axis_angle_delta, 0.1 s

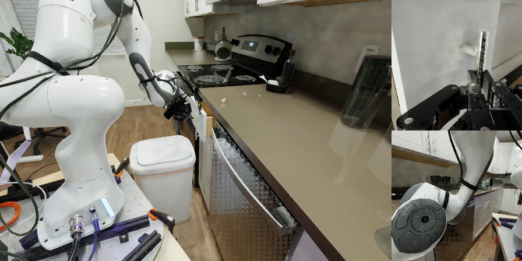R 580 293 -121, 68 -23 -70, -64 29 -72, 13. Camera -23 -494 352, 55 68 -49, 78 -63 0

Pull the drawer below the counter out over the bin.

position: -8.2 3.6 0.0; rotation: 0.72 0.68 0.14 7.0; gripper: 0.0
